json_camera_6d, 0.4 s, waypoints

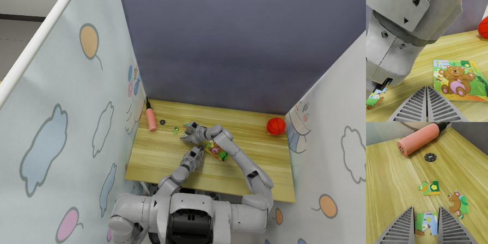R 9 88 1402, -53 9 84, 54 -73 42, 48. L 112 157 1334, 42 -37 83, 86 46 -23, 0. Camera 1292, 2 -48 -88
{"right": {"position": [0.009, 0.088, 1.402], "rotation": [-0.654, -0.673, -0.344, 0.536, -0.734, 0.417], "gripper": 0.048}, "left": {"position": [0.112, 0.157, 1.334], "rotation": [0.296, -0.807, -0.512, 0.857, 0.460, -0.230], "gripper": 0.000}}

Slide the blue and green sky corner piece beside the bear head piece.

{"right": {"position": [0.009, 0.085, 1.398], "rotation": [-0.654, -0.673, -0.345, 0.534, -0.734, 0.419], "gripper": 0.050}, "left": {"position": [0.112, 0.158, 1.334], "rotation": [0.296, -0.807, -0.511, 0.858, 0.460, -0.230], "gripper": 0.000}}
